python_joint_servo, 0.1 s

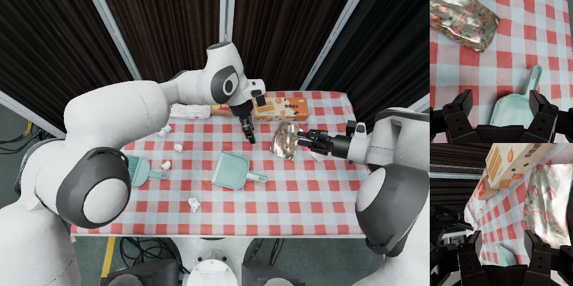R joints -19 27 -14 -124 75 104 -107, 525 -347 114, 39 81 -43, -16 -40 -90, 50. L joints -2 46 -35 -85 -8 114 15, 533 -164 132, -42 -36 -83, -90 1 44, 65. Camera 181 -47 886, 39 1 -92, 2 -100 -1
right.servo_j([-0.326, 0.463, -0.253, -2.170, 1.317, 1.807, -1.870])
right.gripper.move(0.050)
left.servo_j([-0.033, 0.807, -0.603, -1.480, -0.140, 1.981, 0.255])
left.gripper.move(0.065)

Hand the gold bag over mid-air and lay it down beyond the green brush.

right.servo_j([-0.339, 0.609, -0.259, -2.043, 1.283, 1.825, -1.861])
left.servo_j([-0.257, 0.899, -0.503, -1.298, 0.116, 2.056, 0.289])
